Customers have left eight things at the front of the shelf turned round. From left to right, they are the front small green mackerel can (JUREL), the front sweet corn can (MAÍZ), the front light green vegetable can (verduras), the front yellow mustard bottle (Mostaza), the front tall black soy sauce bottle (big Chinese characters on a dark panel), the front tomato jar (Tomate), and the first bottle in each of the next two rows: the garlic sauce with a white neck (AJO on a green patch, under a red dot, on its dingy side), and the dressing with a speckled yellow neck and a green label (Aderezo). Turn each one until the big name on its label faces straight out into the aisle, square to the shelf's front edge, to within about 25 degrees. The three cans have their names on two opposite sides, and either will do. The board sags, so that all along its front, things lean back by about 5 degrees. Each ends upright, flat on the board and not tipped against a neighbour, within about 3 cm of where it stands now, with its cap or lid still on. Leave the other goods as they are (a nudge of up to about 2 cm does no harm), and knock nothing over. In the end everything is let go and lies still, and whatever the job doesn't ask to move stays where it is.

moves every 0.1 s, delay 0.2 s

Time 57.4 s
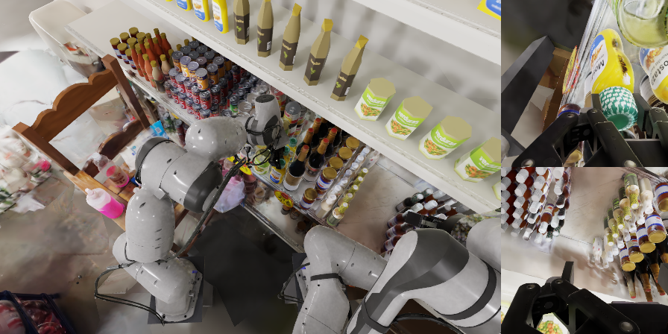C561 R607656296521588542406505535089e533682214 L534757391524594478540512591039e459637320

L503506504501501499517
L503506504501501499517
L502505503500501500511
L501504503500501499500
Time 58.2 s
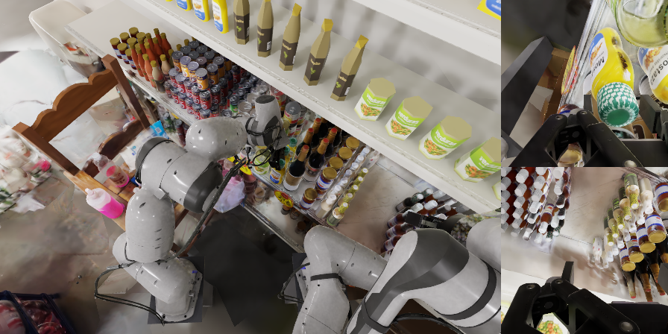C561 R607656296521588542406505535089e533682214 L535757392524595479540510591055e459637320

L494485503503501496500
L493482502504501495500
L492480500504500495500
L492480498504500495500
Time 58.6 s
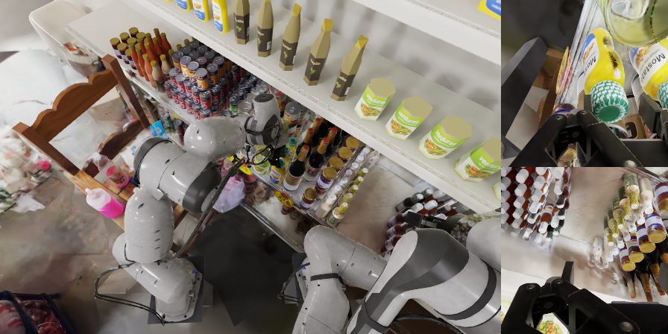C561 R607656296521588542406505535089e533682214 L534754394526595482540506591055e458635318

L493480497503499495500
L495480493502495494515
L496480490502491494515
L498479483500482494513
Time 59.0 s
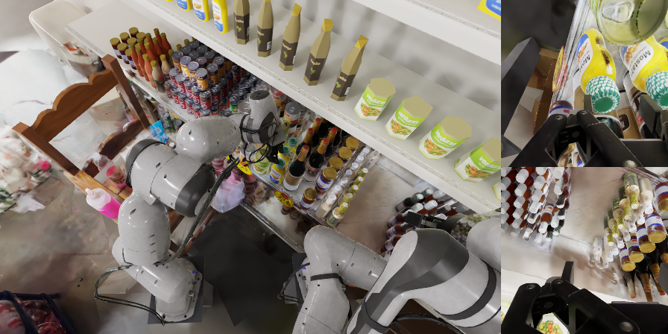C561 R607656296521588542406505535089e533682214 L533748396529595487539501592057e455632315

L499478477499474495500
L501476471497467495500
L502475466497463495500
L502475463497460495500
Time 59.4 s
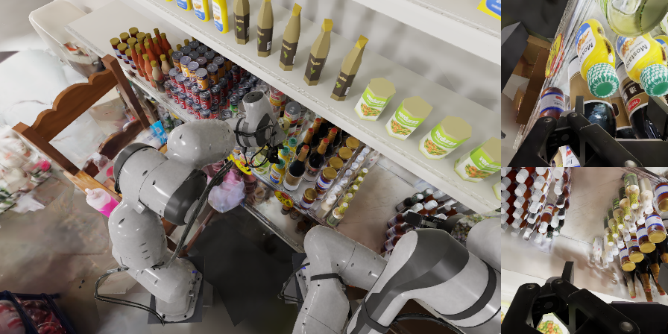C561 R607656296521588542406505535089e533682214 L533742393536593494520498598070e451628308

L501475462497459496500
L502475465498458496500
L503476469499458497500
L507477476500458497500
